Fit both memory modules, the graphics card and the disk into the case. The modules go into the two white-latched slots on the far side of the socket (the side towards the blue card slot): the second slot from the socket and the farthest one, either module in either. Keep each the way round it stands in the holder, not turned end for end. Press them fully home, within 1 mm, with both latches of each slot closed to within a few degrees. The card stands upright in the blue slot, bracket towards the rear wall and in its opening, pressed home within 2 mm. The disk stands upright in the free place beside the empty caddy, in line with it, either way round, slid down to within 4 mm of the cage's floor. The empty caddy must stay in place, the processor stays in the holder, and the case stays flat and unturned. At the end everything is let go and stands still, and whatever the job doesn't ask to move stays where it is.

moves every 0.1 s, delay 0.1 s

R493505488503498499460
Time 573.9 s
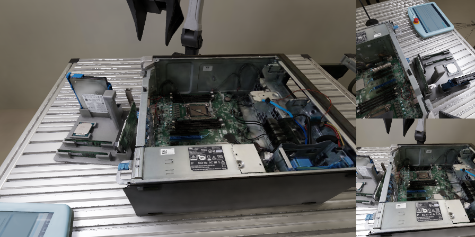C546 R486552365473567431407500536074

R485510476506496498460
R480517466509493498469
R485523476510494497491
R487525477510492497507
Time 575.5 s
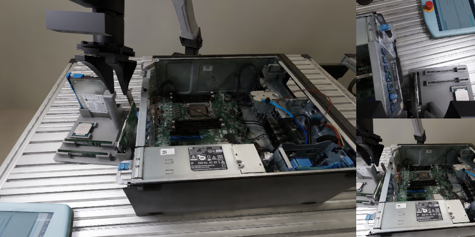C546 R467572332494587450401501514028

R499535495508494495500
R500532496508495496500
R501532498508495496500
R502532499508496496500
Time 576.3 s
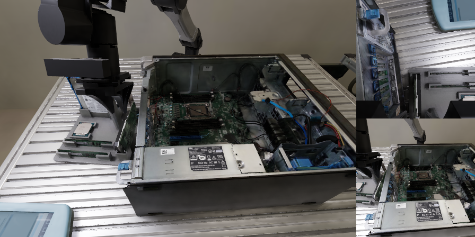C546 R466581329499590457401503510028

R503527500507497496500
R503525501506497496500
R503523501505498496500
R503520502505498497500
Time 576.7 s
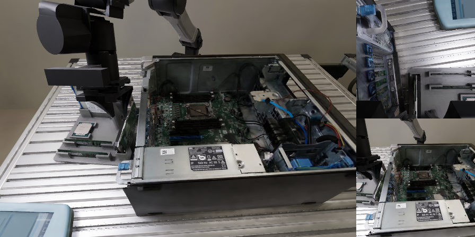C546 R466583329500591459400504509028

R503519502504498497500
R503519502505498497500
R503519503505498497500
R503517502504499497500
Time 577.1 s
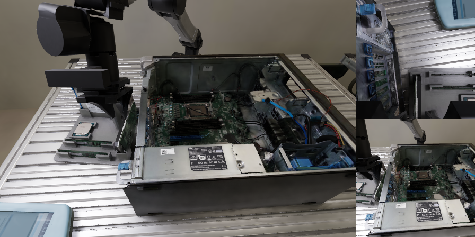C546 R466584329501592460400505508028

R502511502502499498500
R502505502
R501503502
R501503502
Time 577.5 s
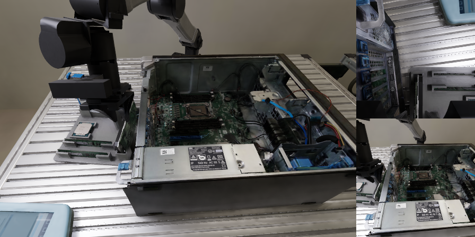C546 R467587329504593463400507507028

hold
hold
hold
R499497500
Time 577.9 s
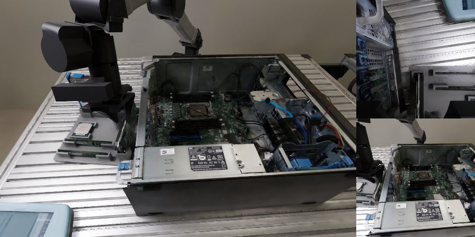C546 R467589329504593463401507507028

R500496500
R500497500
R499503500503500501500
R498510501506500502500
R496515499508500503500
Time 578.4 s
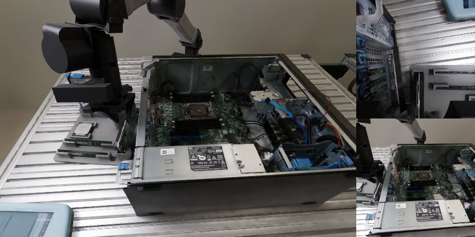C546 R467589330505593465401508507028

R495520498508500504500
R496519498507499504500
R498515498505499504500
R498511497502499504500
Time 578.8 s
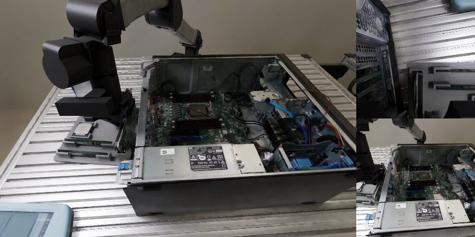C546 R466594330505596472401507508028

R498508497501499504500
R500511499502499503500
R501510501502499502500
R501508500
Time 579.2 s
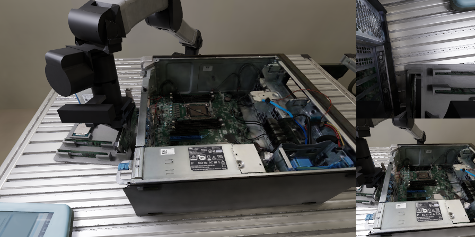C546 R466598329504596472400506507028

R502503501
R501497500
R501494499
R500493498500500503500
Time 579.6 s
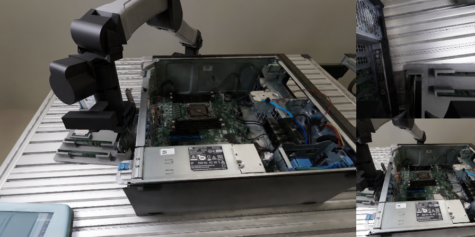C546 R466600330504596473401507507028

R500492498500500503500
R500492498499500503500
R500492498
R500493498
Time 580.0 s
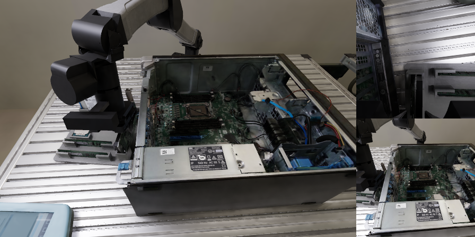C546 R466600330504597474400506507028

R499493498
R499493498
R499493498
R499493498
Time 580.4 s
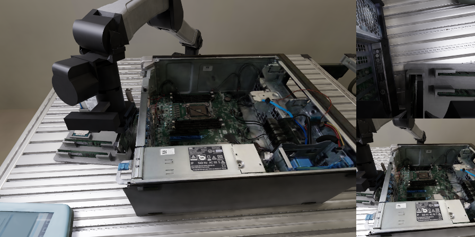C546 R466600330503597474400505507028

R500495499
R500497499
hold
R501503502
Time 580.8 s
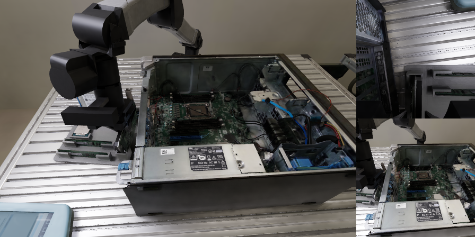C546 R466598329501596472400503507028

R501504502
R501504502
R501504502
R501504502
R501504502
R501504502
R500502501
hold
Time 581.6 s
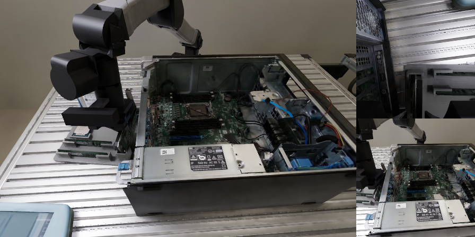C546 R466598330502596473400504507028

R500501500501500500472
R500501500501500500472
R500501499500500500486
R499501499500500500489
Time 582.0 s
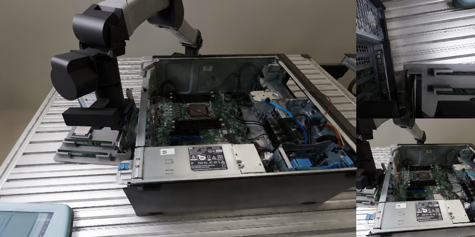C546 R466598330502596473400504507012

R500501499500500500489
R499501499500500500489
R499495499
R499489498
R498482497497500501490
R498481496495500501490
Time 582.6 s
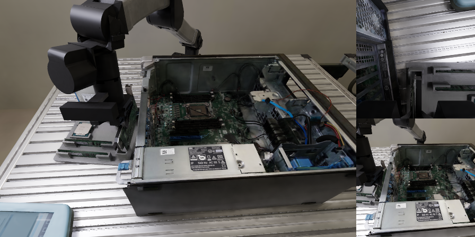C546 R466594330502596472400504507012

R499476498493500500490
R499465498490500500490
R499466499490500501490
R500470499491500500490
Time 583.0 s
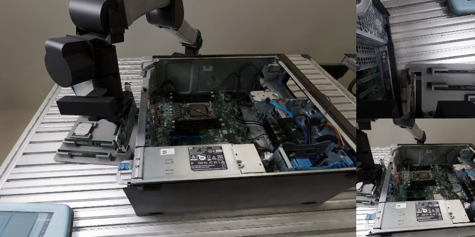C546 R466591329501595470400503507012

R500479500494500500490
R500489501497500499490
R500493502
R500493501
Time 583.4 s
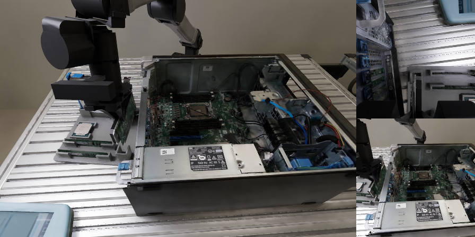C546 R466586329500594465400502506012

R500493502
R499492501
R498493501
R498495500
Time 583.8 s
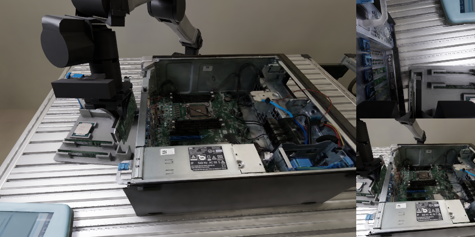C546 R467586329501594465400503506012

R499498500
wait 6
R505479499497494504490
R509456499493488509490
R512437502490483513490
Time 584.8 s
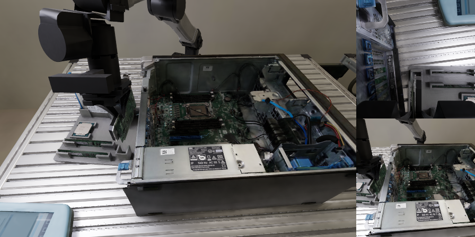C546 R467583330501593464400503504012

R514422502486480516490
R517424504486477517490
R517436507489477517490
R520457508492476515490
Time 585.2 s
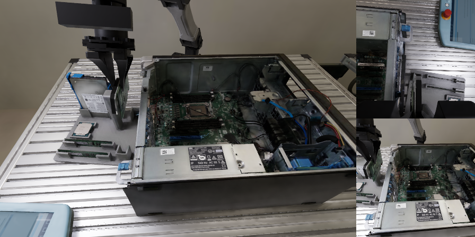C546 R470561331496586450401489489012

R524474507495475514490
R530485504497474512490
R534488502496473512490
R539489501496473511490
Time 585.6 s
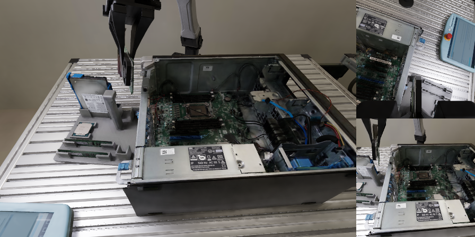C546 R477550334497582442409474468012

R541489502496473511490
R543490502497472510490
R544492501498472509490
R546495499500471508490
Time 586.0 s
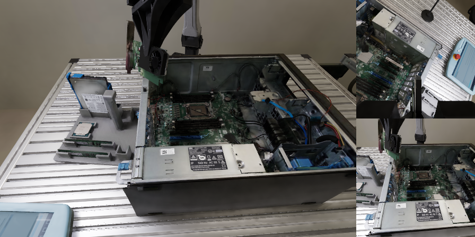C546 R490545335505579439423465448012

R548498498502471507490
R549503498505471505490
R548502494504472505490
R543507488504472504490
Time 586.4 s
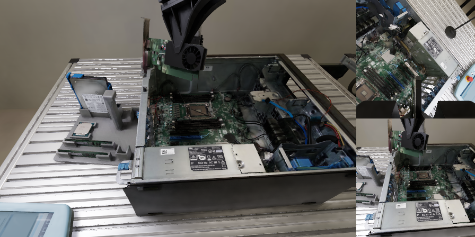C546 R507543338520582446444464425012

R541521484507472503490
R533538483511473503490
R527547482511473503490
R517536485507480502490
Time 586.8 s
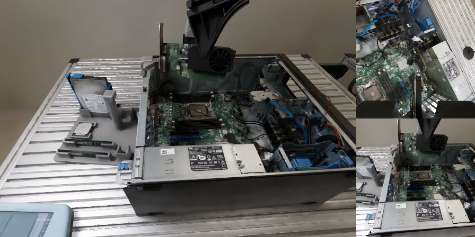C546 R517548336529586458463469412012

R511536486506482502490
R509539487507481502490
R508542488508482502490
R506550487509482502490
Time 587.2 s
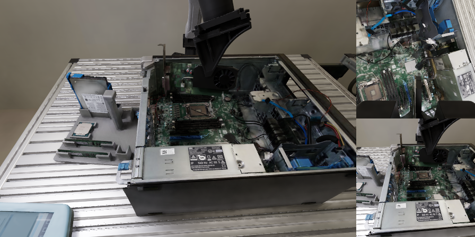C546 R519559333535589471481477405012

R503552488509481502490
R502554490510481501490
R499555491510483501490
R498550490509486501490
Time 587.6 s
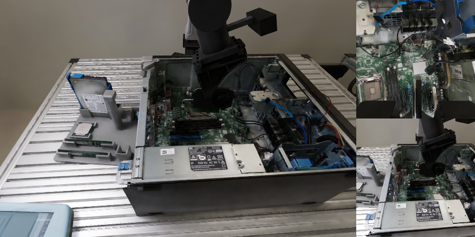C546 R520571332537592484495485401012

R497541492507489500490
R497528492504493500490
R495524493504496500490
R494523493504497500490
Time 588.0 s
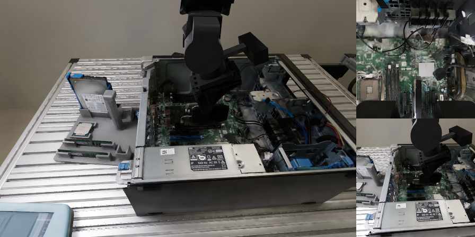C546 R519581331538592493504491400012

R494525494505498500490
R495525496505498500490
R494522497504498500490
R493519497503498500490
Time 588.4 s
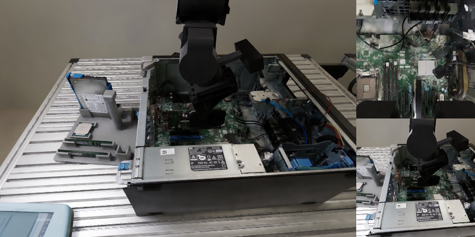C546 R518584329538593495505492400012

R492519497503498500490
R491520498503499500490
R491520498503499500490
R493521498503498500490
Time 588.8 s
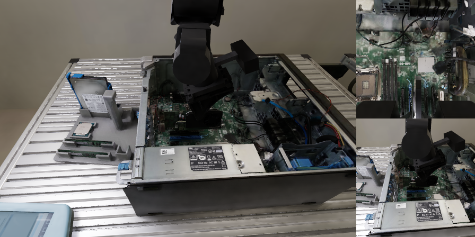C546 R515584329538592494505492400012

R496521500504498500490
R498521500504498500490
R499521501505498500490
R499521501505498500490
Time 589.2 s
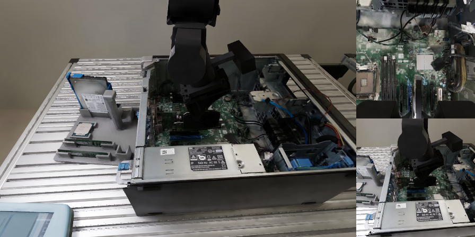C546 R514584329537592493505490401012

R499520501505499500490
R499518501505499500490
R499512501503499500490
R499504500
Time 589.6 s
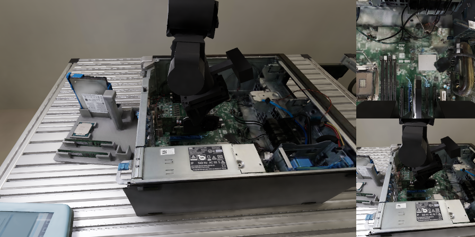C546 R514589329538593497506494400012

hold
R500497500
R500497500
R499498499
R499498500
R500498500
R500498500
R500498500
R500498501
R500498500
R499499501
R499500501501501501490
R498501502
R497502501
R497503501
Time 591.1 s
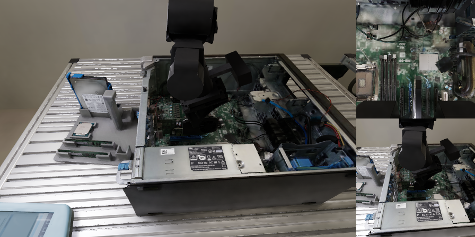C546 R514590329538593498507495400012

R497503502502501502490
R496504502
R496505501
R497504500
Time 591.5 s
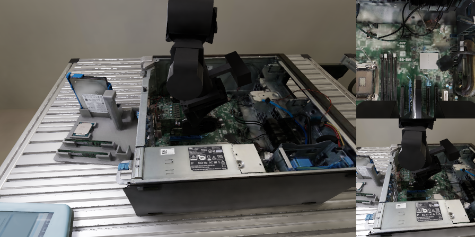C546 R513590329537593498507495400012

R497504500
R497504500
R498504500
R498504500
R499504500
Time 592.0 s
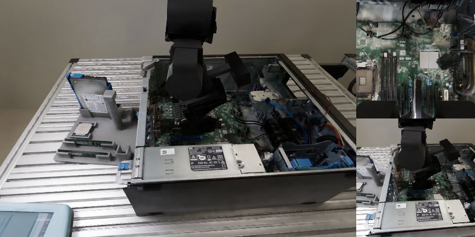C546 R513590329536593498506495400012

R499504500
R499504500
R500503500
hold
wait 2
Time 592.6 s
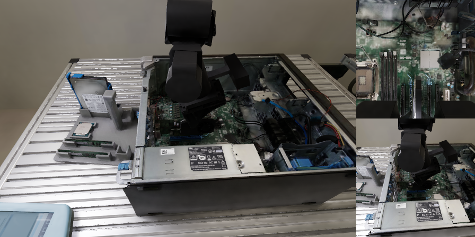C546 R512591329536593499506496400012

R498501501
R497501501
R495502502
R493502502
R493502502
R493503502500499499490
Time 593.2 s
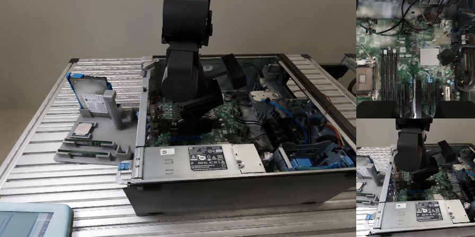C546 R511591329536593498505496400012

R496503501
R497502501
R497503501
R497502501
R497502501
R497503501
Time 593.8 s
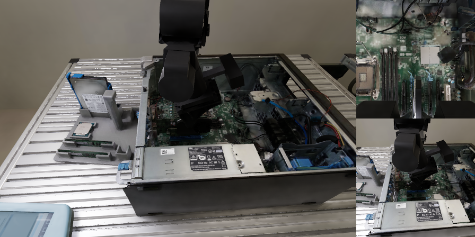C546 R510591329536593498505496400012

R497503501
R497503501
R497503501
R497502501
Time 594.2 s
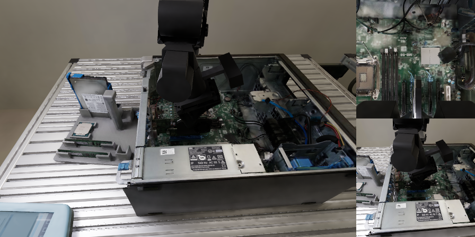C546 R510591329537593498506496400012

R498501500
R498501500
R498501500
R499502500
R499503500500500499490
R499504499
